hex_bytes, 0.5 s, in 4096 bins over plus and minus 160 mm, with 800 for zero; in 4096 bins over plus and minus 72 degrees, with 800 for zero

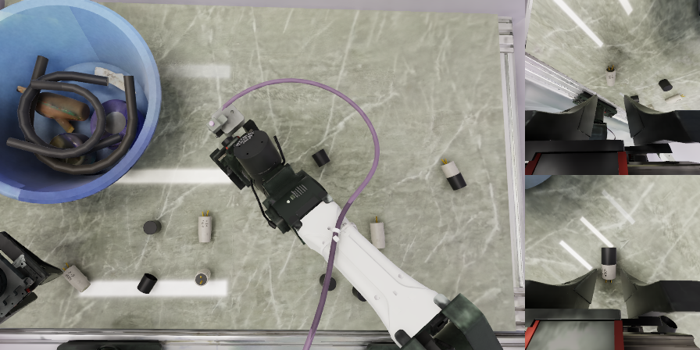R -26 679 108, -47 73 50, 73 0 69, 48. L -368 593 -130, -6 100 6, 70 0 71, 56. Camera 701, 3 99 10, 100 -3 0

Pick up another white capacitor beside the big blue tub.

801800806800800800FFF68FA7068C68D8438B2586
